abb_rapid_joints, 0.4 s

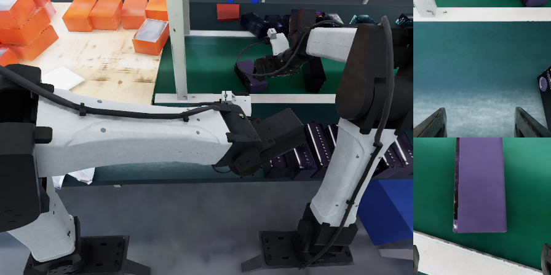R joints -3 118 90 -27 -12 -17, 527 -254 96, 57 17 -80, 30 -95 0, 98. L joints -72 106 79 -43 -45 -63, 241 -86 141, 75 -1 -66, -1 -100 1, 55. Camera -64 -7 563, 57 -5 -82, -4 -100 3
T_ROB_R: MoveAbsJ [-3.3,118.4,90.4,-27.4,-11.8,-16.7], vmax, fine, tool0;
T_ROB_R: g_MoveTo 97.5;
T_ROB_L: MoveAbsJ [-72.0,105.7,79.3,-43.1,-45.4,-62.9], vmax, fine, tool0;
T_ROB_L: g_MoveTo 55.2;

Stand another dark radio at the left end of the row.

T_ROB_R: MoveAbsJ [-3.0,120.1,90.2,-26.4,-11.3,-16.3], vmax, fine, tool0;
T_ROB_R: g_MoveTo 98.2;
T_ROB_L: g_MoveTo 55.7;
